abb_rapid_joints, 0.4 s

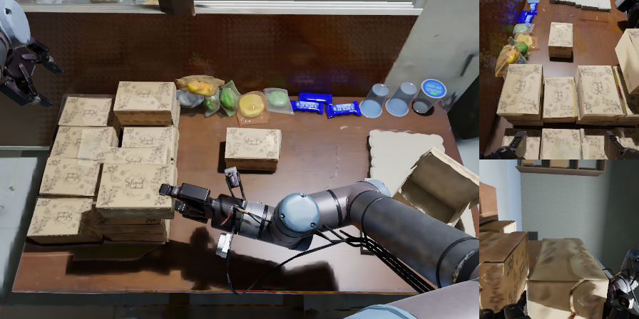R joints 105 -79 130 -59 29 -82, 364 168 208, 25 97 7, -2 -7 100, 73. L joints 100 -73 79 -89 -120 -78, 579 414 300, 0 -50 -87, -100 -1 1, 87. Camera 43 11 947, 49 -1 -87, 0 -100 1
T_ROB_R: MoveAbsJ [104.7,-79.2,129.7,-58.8,28.9,-82.0], vmax, fine, tool0;
T_ROB_R: g_MoveTo 72.6;
T_ROB_L: MoveAbsJ [100.4,-73.2,78.7,-89.2,-119.9,-77.6], vmax, fine, tool0;
T_ROB_L: g_MoveTo 87.2;

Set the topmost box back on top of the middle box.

T_ROB_R: MoveAbsJ [104.6,-81.4,129.4,-57.2,28.9,-81.2], vmax, fine, tool0;
T_ROB_L: g_MoveTo 87.6;
